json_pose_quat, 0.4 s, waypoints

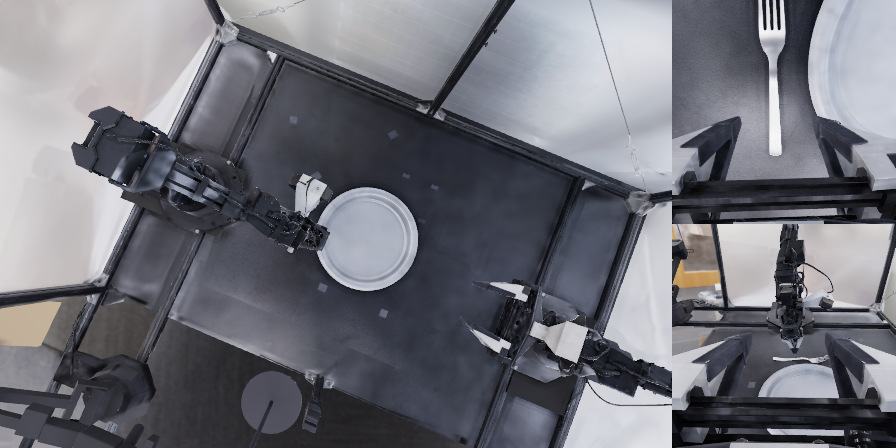R -1 -173 307, -1 100 4, 100 1 0, 61. L 17 192 68, 13 1 -99, -3 -100 -1, 61. Camera -22 85 1027, 8 3 -100, 39 -92 0
{"right": {"position": [-0.001, -0.173, 0.307], "rotation": [0.512, -0.488, -0.492, -0.507], "gripper": 0.061}, "left": {"position": [0.017, 0.192, 0.068], "rotation": [0.006, -0.998, 0.016, -0.065], "gripper": 0.061}}

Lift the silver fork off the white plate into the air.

{"left": {"position": [0.037, 0.194, 0.035], "rotation": [0.002, -0.998, 0.017, -0.066], "gripper": 0.029}}
